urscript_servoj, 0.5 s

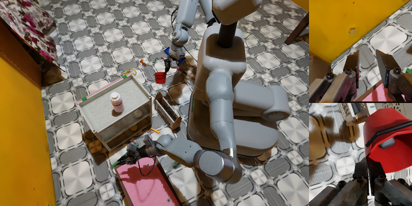R joints 64 37 -123 143 28 -37 -19, 277 -138 358, 24 21 -95, 84 44 31, 3. L joints 4 3 80 -113 -65 -7 -50, 443 545 353, 82 39 -41, 17 -86 -49, 23. Camera 208 707 1366, 9 -49 -87, -98 -18 0
servoj([1.1098, 0.6455, -2.1409, 2.4908, 0.4815, -0.6487, -0.3333]) # right
rq_move(248) # right
servoj([0.0688, 0.0547, 1.3894, -1.9757, -1.1337, -0.1224, -0.8736]) # left
rq_move(197) # left

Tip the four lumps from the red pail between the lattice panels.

servoj([1.0602, 0.6829, -2.1076, 2.4772, 0.5478, -0.6564, -0.2812]) # right
rq_move(255) # right
rq_move(194) # left
